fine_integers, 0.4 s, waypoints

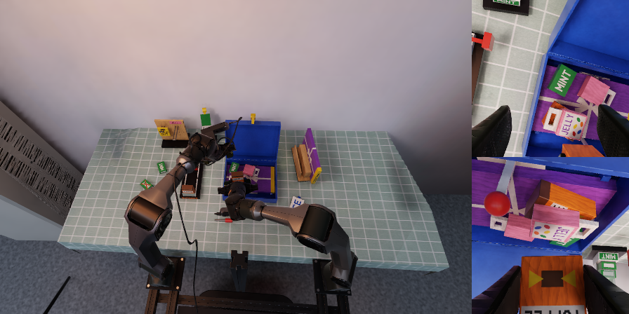R 311 40 113, 73 0 -68, -8 99 -9, 44. L 383 109 187, 35 -15 -92, 20 -95 23, 63. Camera -126 20 1053, 50 3 -86, 2 -100 -2
31125,3977,11340,-1391,23221,-666,4391,38251,10911,18712,28811,3539,4962,6322

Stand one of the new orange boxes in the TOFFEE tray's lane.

29678,3748,10579,-3447,22434,-1543,3910,32918,8907,18636,28307,4248,3232,6360
